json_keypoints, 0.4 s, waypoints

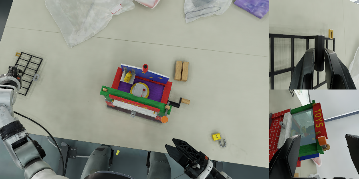R 166 -111 208, 50 87 -2, 24 -12 96, 59. L 330 443 54, 69 36 -63, 70 -10 70, 12. Camera 141 -16 837, 24 4 -97, 17 -98 0
{"right": {"points": [105.6, -215.3, 210.5, 156.0, -106.7, 169.9, 175.2, -116.1, 246.3]}, "left": {"points": [247.6, 399.8, 130.2, 341.1, 440.9, 65.3, 318.9, 444.2, 43.0]}}

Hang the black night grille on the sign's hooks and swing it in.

{"right": {"points": [105.6, -215.3, 210.5, 156.1, -106.8, 169.8, 175.3, -116.1, 246.5]}, "left": {"points": [241.7, 303.7, 127.6, 336.9, 368.2, 92.0, 324.6, 375.5, 78.1]}}
